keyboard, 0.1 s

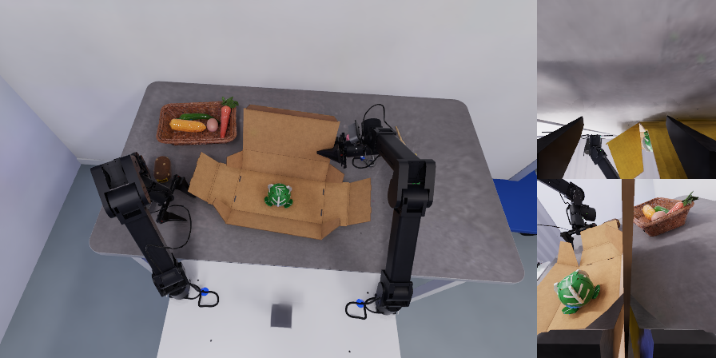R 191 850 603, -95 29 7, 16 31 94, 2. L -250 933 432, 72 68 -13, 18 0 98, 86. Camera 957, 1 86 50, 100 -2 0

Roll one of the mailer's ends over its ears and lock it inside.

R> x2 L> d4 r5 s1
